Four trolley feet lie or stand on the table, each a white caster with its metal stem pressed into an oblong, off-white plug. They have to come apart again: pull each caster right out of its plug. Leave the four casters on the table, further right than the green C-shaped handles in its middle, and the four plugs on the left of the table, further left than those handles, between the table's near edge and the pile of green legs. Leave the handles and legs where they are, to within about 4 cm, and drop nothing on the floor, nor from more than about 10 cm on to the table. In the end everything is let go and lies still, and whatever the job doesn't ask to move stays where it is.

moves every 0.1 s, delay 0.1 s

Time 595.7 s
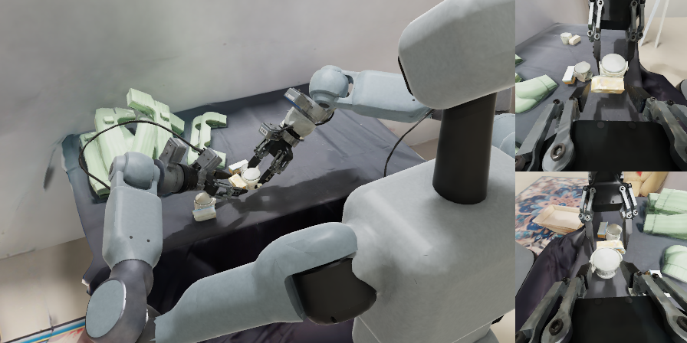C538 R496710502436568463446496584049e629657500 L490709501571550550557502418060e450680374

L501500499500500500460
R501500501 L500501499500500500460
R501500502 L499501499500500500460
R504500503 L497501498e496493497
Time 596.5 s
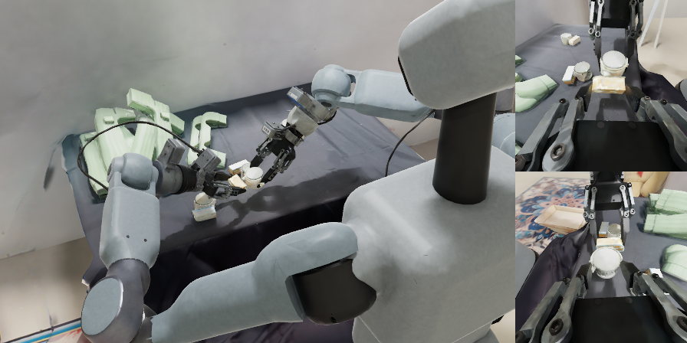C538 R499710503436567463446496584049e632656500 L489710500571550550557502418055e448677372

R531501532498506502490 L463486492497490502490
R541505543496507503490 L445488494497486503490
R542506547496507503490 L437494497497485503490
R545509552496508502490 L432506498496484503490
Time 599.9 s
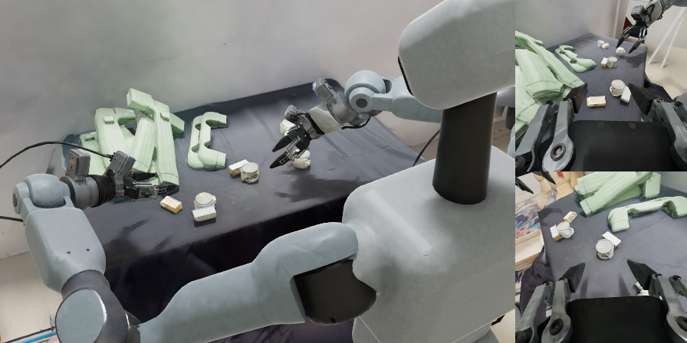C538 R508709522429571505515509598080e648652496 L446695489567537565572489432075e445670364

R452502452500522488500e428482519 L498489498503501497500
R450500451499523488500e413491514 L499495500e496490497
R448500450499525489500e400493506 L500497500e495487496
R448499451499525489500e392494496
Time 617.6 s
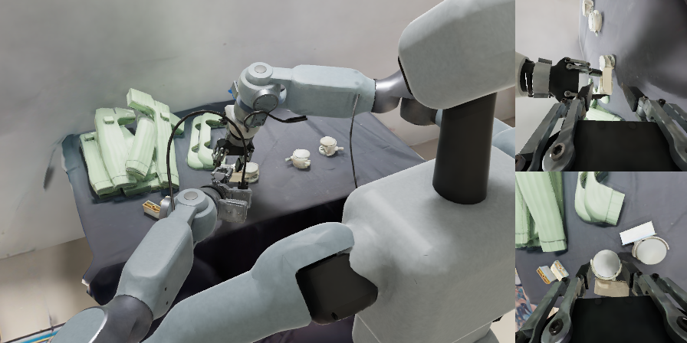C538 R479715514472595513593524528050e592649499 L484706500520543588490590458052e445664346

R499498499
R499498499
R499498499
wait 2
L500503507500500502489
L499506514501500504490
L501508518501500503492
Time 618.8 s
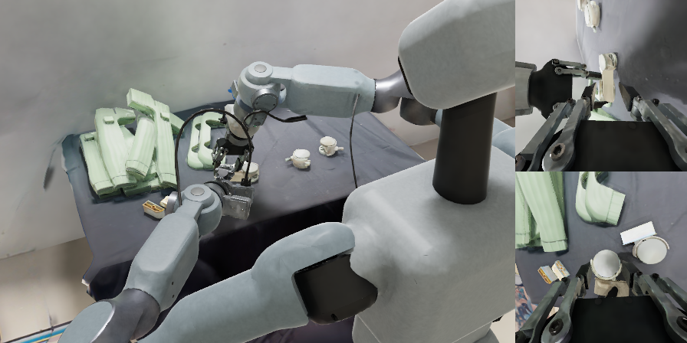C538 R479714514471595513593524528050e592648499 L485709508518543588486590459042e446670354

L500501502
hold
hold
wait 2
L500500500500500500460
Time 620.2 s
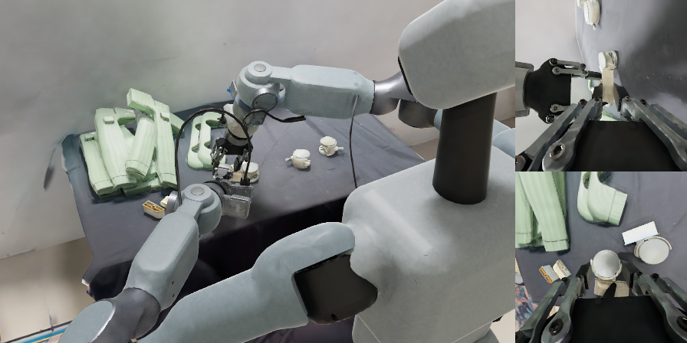C538 R478714514471595512593525529050e591650498 L484709508517543588486590459018e446670354

R500505512 L505497491
R502492517503501498490 L503498488494498496490
R505480523506502497490 L501498486489495493490
R510458526506502498490 L493495487486492491490
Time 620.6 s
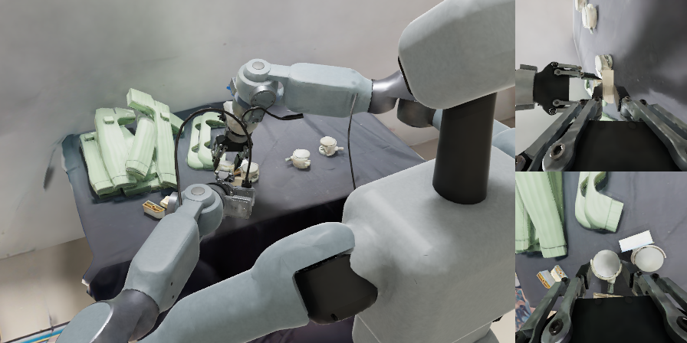C538 R479713519473595515593522528050e590648498 L485710504517549586491587452018e445668352

R515447524505502498490 L487497486483491489490
R523447532506503498490e512478506 L481499486482490488490
R528455537507502498490e516480506 L478499487483490488490
R536472544508503497490 L477501487483490488490
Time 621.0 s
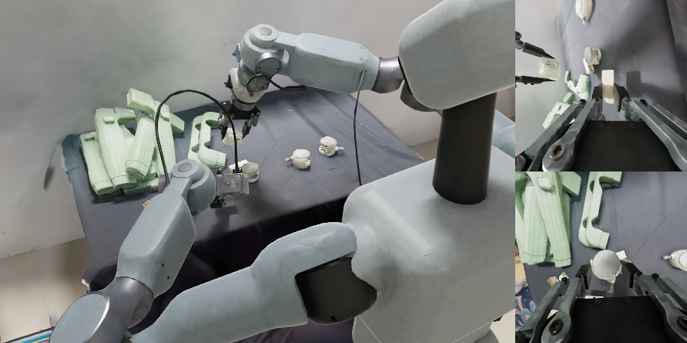C538 R486694529477594523595517527050e593639500 L480711497516567573512572431018e444666355

R539481549509504497490 L476501486482490488490
R541498549509503496490 L476502486482490488490
R542507549509503496490 L476502487482489488490e499502518
R537525543508503496490e525501504 L476503487482489488490e499501520
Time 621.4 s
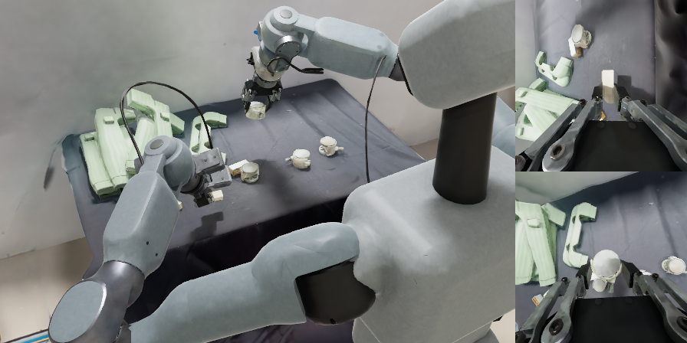C538 R503688551483591537597509524050e603636502 L471713488521583552535543417018e443664361

R533540537507503496490e522505503 L477503488482489487490
R527552529506502496490 L476506487482489487490
R522558522505502497490 L478508487482489488490
R514556512503501497490 L484513492485491490490e496486518
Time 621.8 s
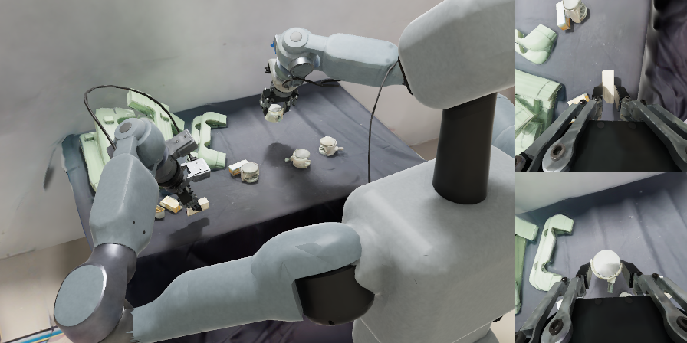C538 R513702564487588546598503521050e610639503 L464715483530589535551516415018e443664368

R510548506503501497490 L490517497489494493490e497486515
R505532504 L493519498493496497490
R502525500 L497515500497498498490
R501515501 L499510501
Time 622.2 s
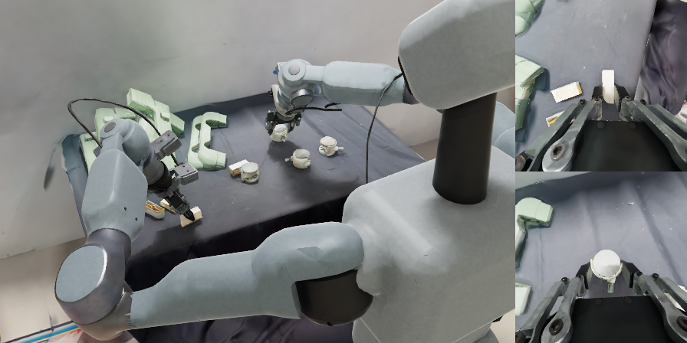C538 R516719566490587549598500520050e611645503 L461721481535590525558500419018e442660373

R502512500e499499500 L500509499e497489498
R501507500e500497500 L501505499e496487498
R501502501 L497502498
hold
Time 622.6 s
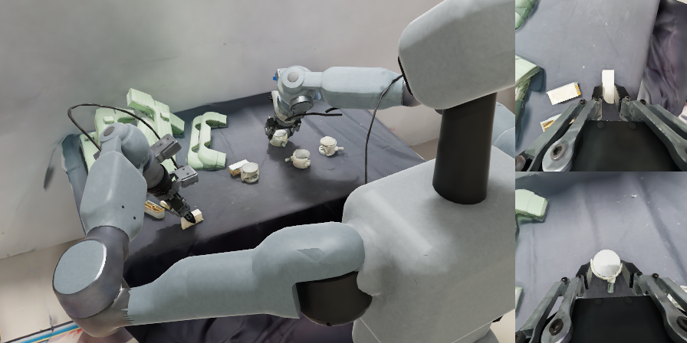C538 R516722566490587549598500520050e610646503 L461723482536590525558499419018e441658373

hold
hold
hold
R500500501501500500532 L499501500500500500522
R500500501501500500532 L499501500500500500522
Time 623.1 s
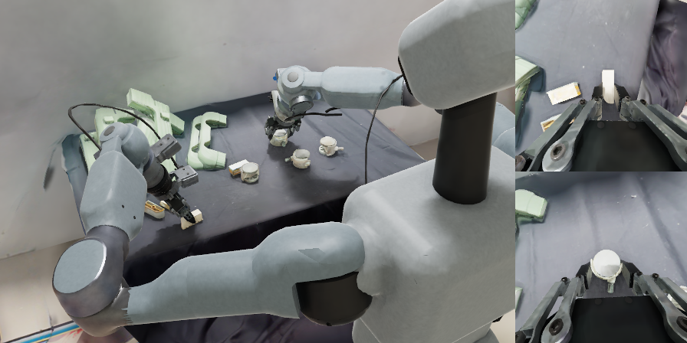C538 R516722566490586549598500520051e610646503 L461723482536590525558499419018e441657373

R501490498500500500528 L499494499500500500519
R501480497500499500510 L500487500500500500506e496484499
R495469483502495501500 L501473502502504501500e495477501
R489466466504491502500 L500464504503507503500
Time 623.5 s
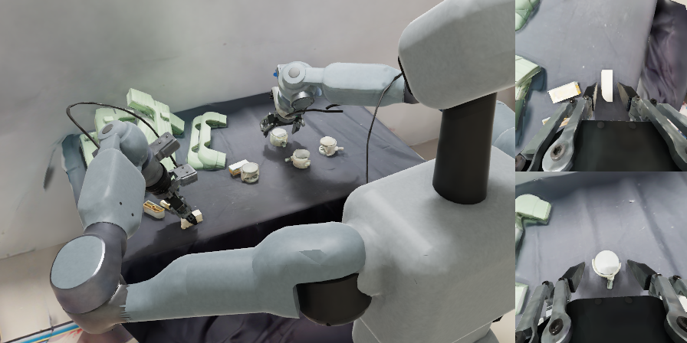C538 R516717565490586550598499521080e612644503 L461720481536590524557499418038e440655373

R482478445505488502500 L505462509505512504500
R478489434505487502500 L510467513507515504500
R477498428504487502500 L510477512506512503500
R479500429504487501500 L506484508504508502500e498482505
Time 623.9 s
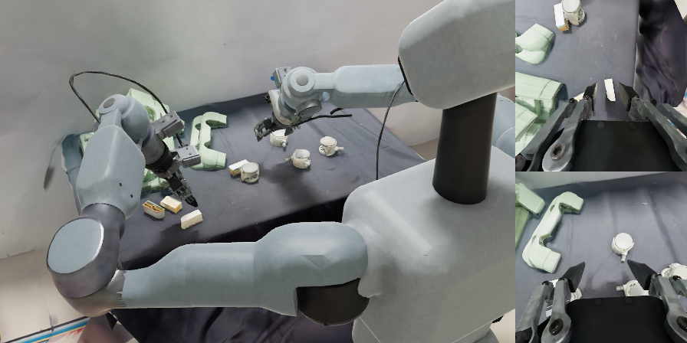C538 R509709545479582553594501535080e615641503 L463708484536590525543507410038e440649376

R479502431504487501500e491497500 L504492504502504501500e498481502
R478503433504487502500e486496500 L499496501
R484508463503490501500
R489515491502494500500
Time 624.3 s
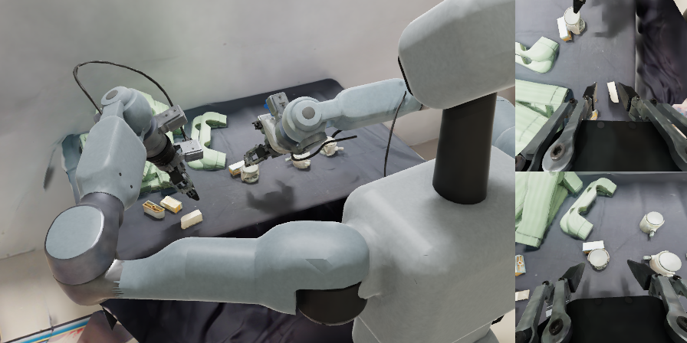C538 R501710520469579553586501550080e612641503 L464705486536590525539510408038e439644377

R497511505 L501498501e499491500
R500506501 L501499500e499491500
hold
hold
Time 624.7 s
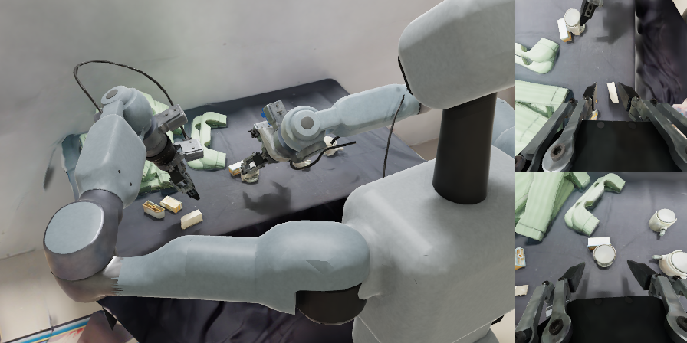C538 R499713520467578553585500553080e611642503 L464704486536590525539511408038e439642377

hold
hold
hold
hold
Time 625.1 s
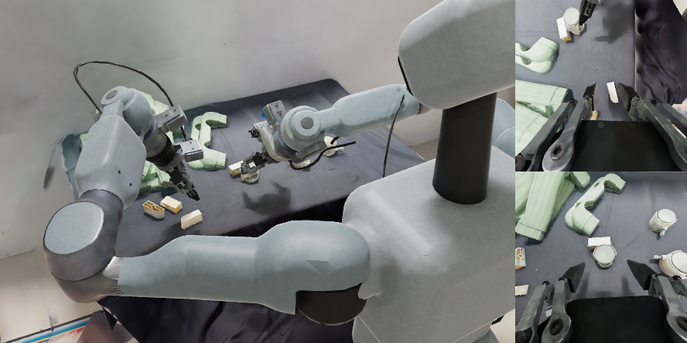C538 R499713520467578553585500553080e611642503 L464705486536590525538510408038e439642377

hold
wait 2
R497508504
R494516507500501500500
R494520510
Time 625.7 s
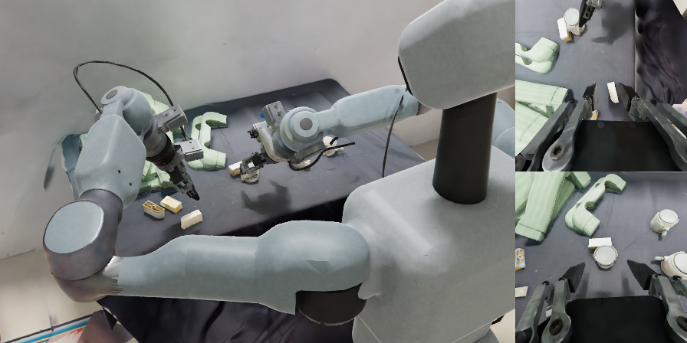C538 R498715521467578553585500553080e611643503 L464705486536590525538511408038e439642377

R494519512
R496514511
R498510507
R498504503
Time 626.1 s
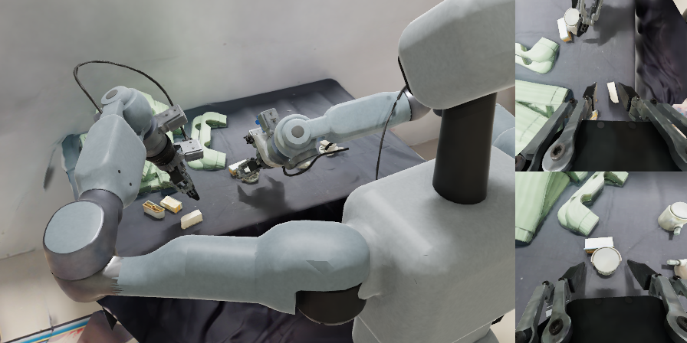C538 R496721524467578553585500552080e608646502 L464705486536590525538511408038e439642377

R499502501e497496500
hold
hold
hold
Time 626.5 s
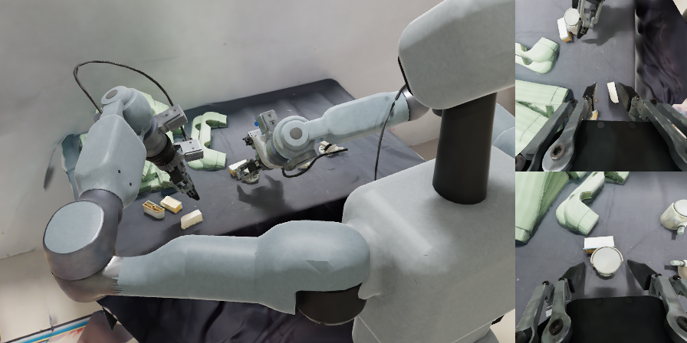C538 R496722525468578553585500552080e608646502 L464705486536590525538511408038e439642377

hold
R500499500500500500460 L500500500500500500540
R500499500500501500460 L500500500500500500540
R500499500500500500460 L503499504500501500533
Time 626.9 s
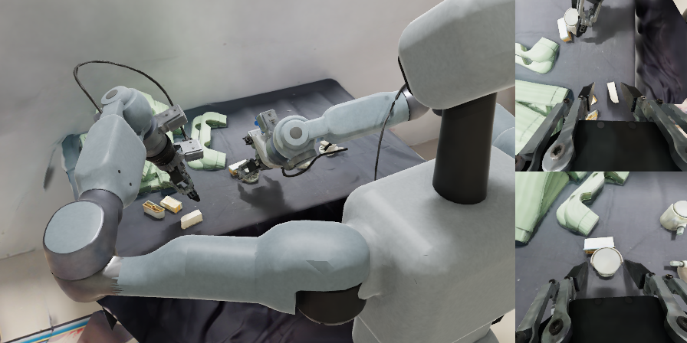C538 R495722525468578553585500552060e608645502 L464705486536590525538511408058e439642377

R500499500500500500460 L505498507501503500514e500490507
R500490501501498500460 L509496513502505501505e501487513
R500481501502495500460 L509495516502506502500
R498479497505484501460 L515494523503509503500
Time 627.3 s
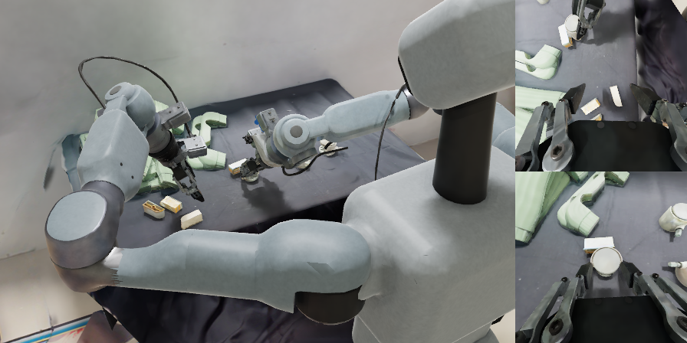C538 R496720525467578553584499554050e609644503 L467703489537590525534513407081e439639380

R496484493508475502490 L517493527504510503500
R500493490509471501490 L519492529504510503500
R499496488509469500490 L518493529505510503500e508489528
R499496488509470500490 L519493529505511502500e509488528
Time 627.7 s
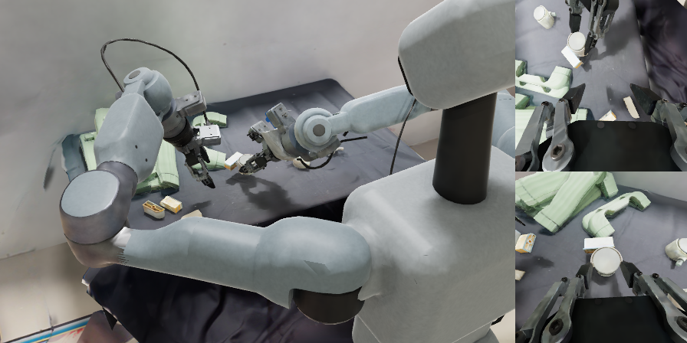C538 R493714523447571546560493580050e620639503 L474701500537589525519519404081e442637391

R499496489509470500490 L517495527504510503500
R499498490509470500490 L513503520503507502500
R499498492509471500490 L510511513502505501500
R500498497507479501490 L504514506
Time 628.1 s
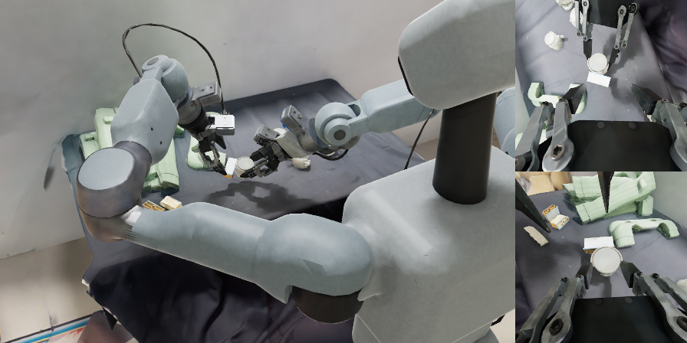C538 R492713517429565527519481596050e630633503 L481700509538589526506526404081e445634400

R500498499506485501490e507497499 L504512503e502495505
R501499500503493500490 L502506501e501492502
L499502500
hold
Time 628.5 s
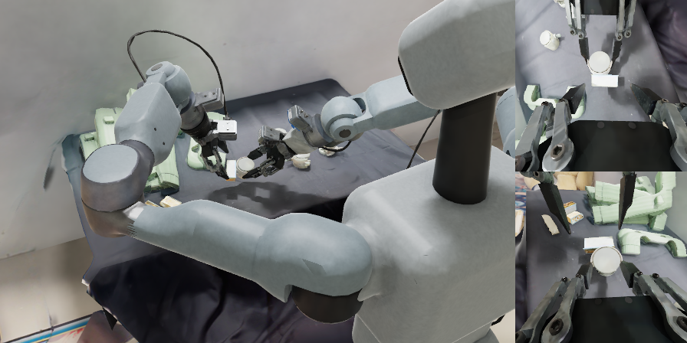C538 R492712517425563518501474597050e633631502 L482703510538589525505526403081e445634401

hold
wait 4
L501506503499501499493
L501512506499501499493
L503518506499500499495
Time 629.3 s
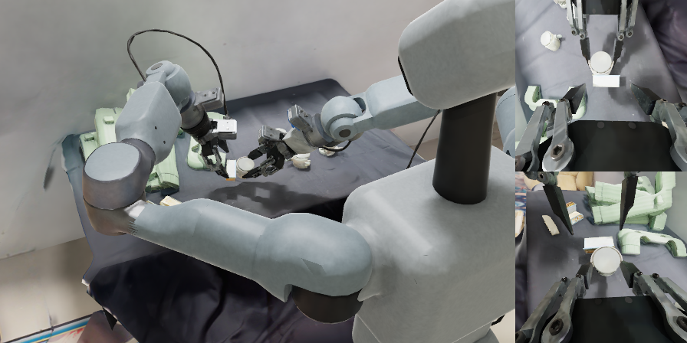C538 R492712517425563518502475597050e633631502 L483705512539589525504525403076e446634403

L504519504
L504515503
L503510502
L501505501e501496503
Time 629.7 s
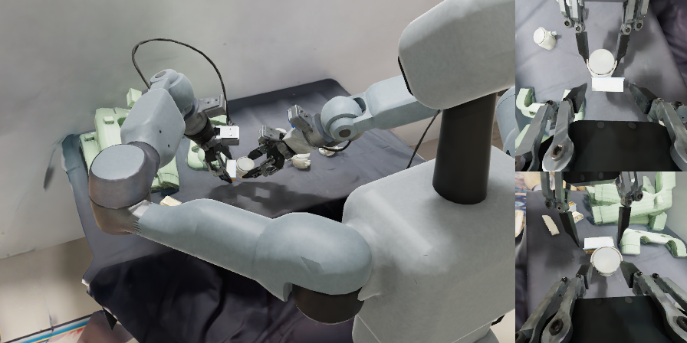C538 R492712517425563518502475597050e633631502 L484710513539589524504525403075e447636405

L500503499e501495502
hold
hold
hold
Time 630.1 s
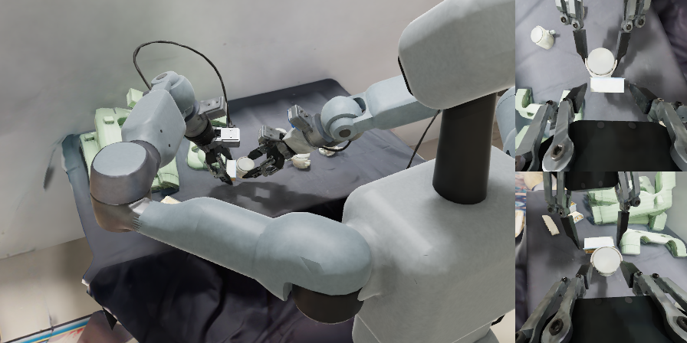C538 R492712517425563518502475597050e633631502 L484711513539589524504525403075e447635405

hold
L500500500500501500460
L500500500500501500460
L499500500500500500460
R500500501 L500501500500500500460
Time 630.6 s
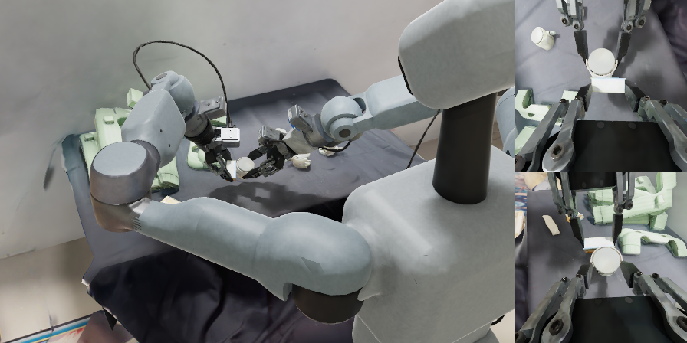C538 R492712516425563518501475597050e633631502 L484711513539589524504525403054e447635405

R501500501 L499500500500500500460
R502500501 L498500500499500500460
R504501501 L496500500e501493501
R505501502 L494500500e500492500
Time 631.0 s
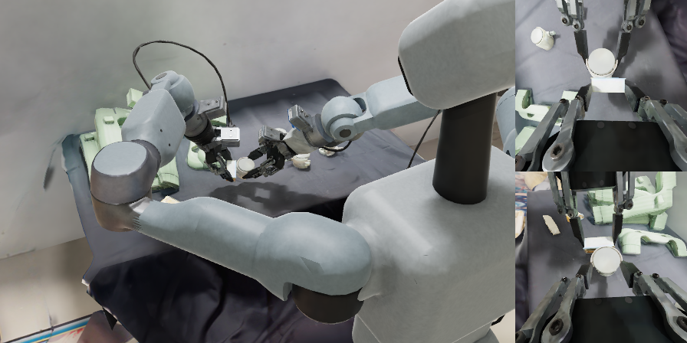C538 R492712516425563518502475597050e634632502 L485711513540589523504524403054e447635406

R508501501 L489500499
R510502501 L487500499
R522500515497503499490 L476496493499492498490
R531495528495507498490 L469490488497485496490
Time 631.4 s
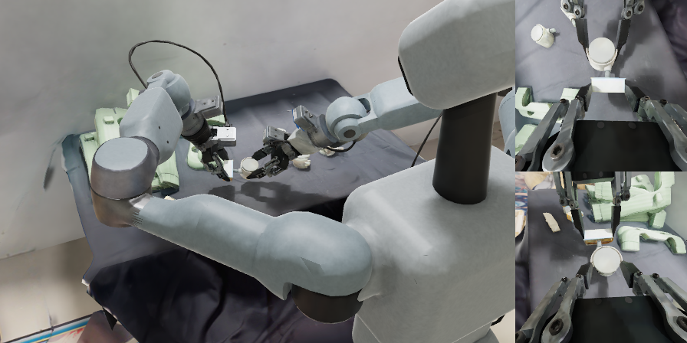C538 R496712517425564517502476597050e637631501 L481710513540589524505524403054e447633404

R537493548494509498490 L457487477496482495490
R536493554494507498490 L455486469497482495490
R539495564495508498490e521503493 L450493464496481495490
R539496565495509498490e517505494 L452498463496481495490
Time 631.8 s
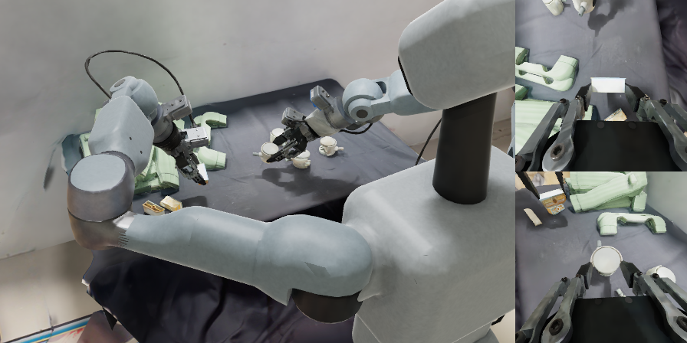C538 R510710534429568519511484598050e646630499 L464706503539587529531517407054e442633391

R539499563494509499490 L453503464496481494490
R539500563494509499490 L451505463496481494490
R540503565495509498490 L451513464495481495490
R541504565495509498490 L451519464495481495490
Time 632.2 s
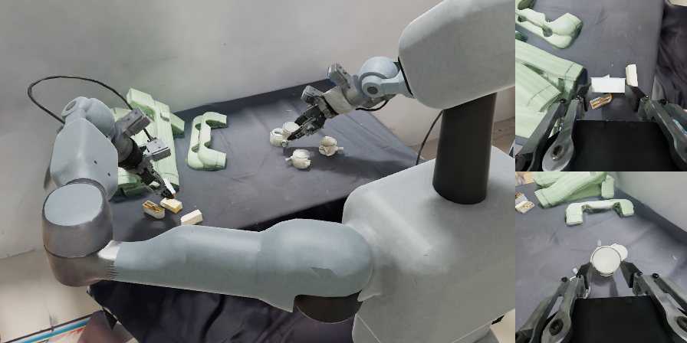C538 R525710558432571521522493597050e650631498 L444707488537586534556508418054e439634376

R534512555495509498490 L464527473496483495490
R529520546495509498490 L474532481497485496490
R515526522496505498490 L490529490497492497490
R506524509498503499490 L496523496498496499490
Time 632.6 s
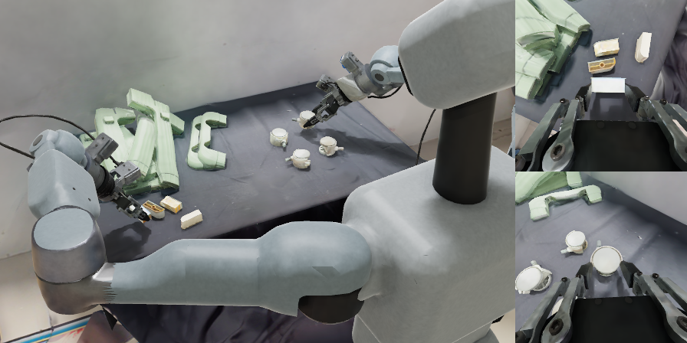C538 R539717579437574523534499594050e646633499 L431719478535586538574500433054e438637368

R499518499 L499515500
R499513499 L501512500
R500506500 L501506500
R500502500 L501503500
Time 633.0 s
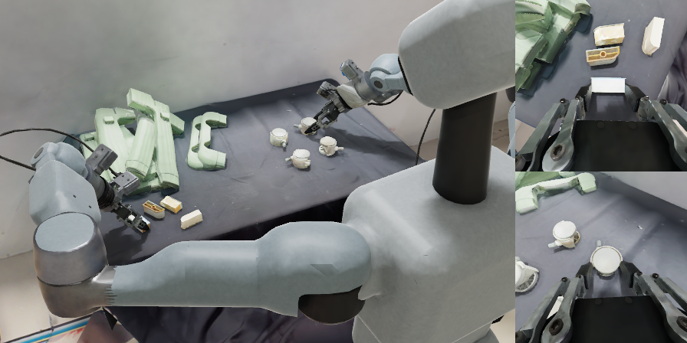C538 R538722578437574523534500594050e644635499 L431723478534586538575499434054e438639368

hold
hold
R499500499500500500522 L500500500500500499522
R499500499500500500522 L500500500500500499522
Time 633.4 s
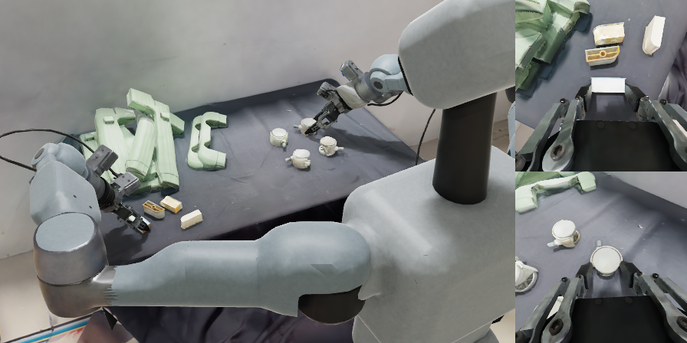C538 R539722578437574523534500594050e644635499 L431723479534586538575499434055e438639368

R500489499500500500520 L499490500500500500519
R502479499500499500506 L500479499500500500506
R511459494 L496459489
R520447487 L492446478
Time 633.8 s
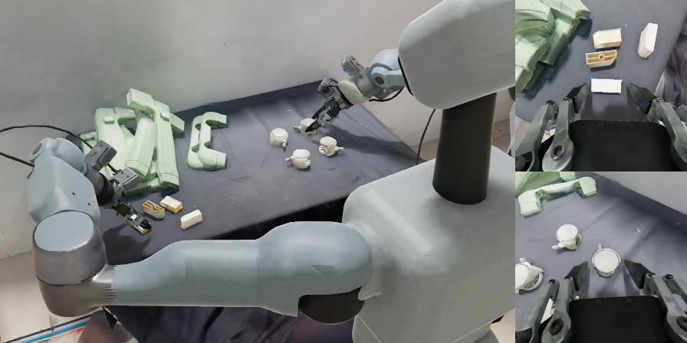C538 R541715577438575523534500594070e648632498 L431716476535586537575498434074e438637366

R519454486 L491453478
R511468486 L495467483
R505486489 L499486491
R501494496 L499494498
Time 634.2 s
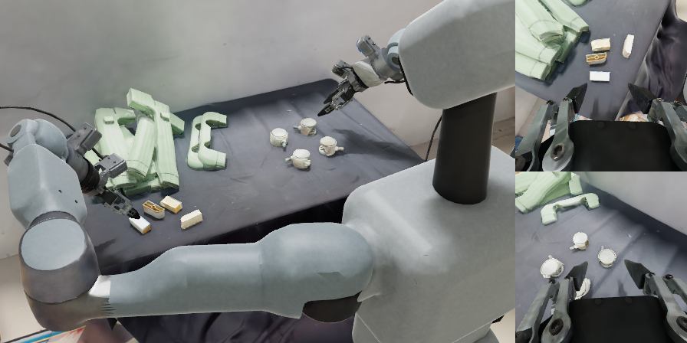C538 R547701574437574523534500594070e656627494 L428702469534586538575499434074e438633359

R499500498
hold
hold
hold
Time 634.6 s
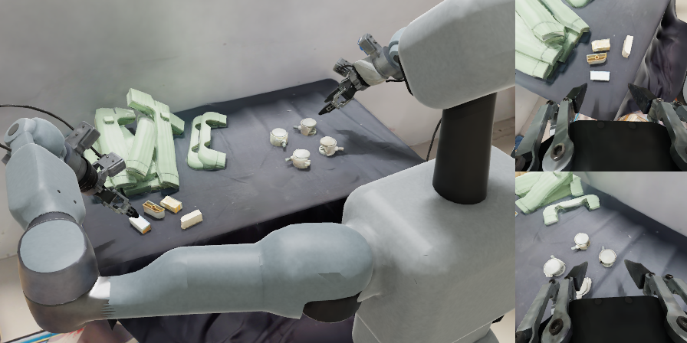C538 R547701573437574523534500594070e657626494 L428702469534586538575499434074e439633358

hold
hold
hold
hold
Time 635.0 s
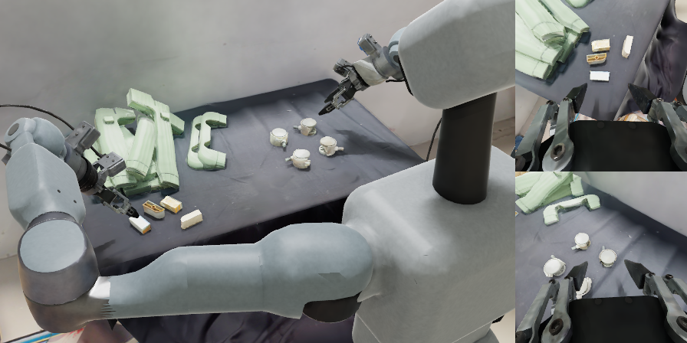C538 R547701573437574523534500594070e657626494 L428702469534586538575499434074e439633358

hold
hold
hold
hold
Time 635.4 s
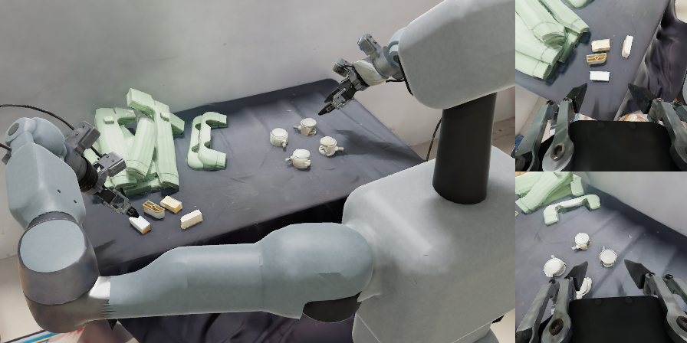C538 R547701573437574523534500594070e657626494 L428702469534586538575499434074e439633358

done
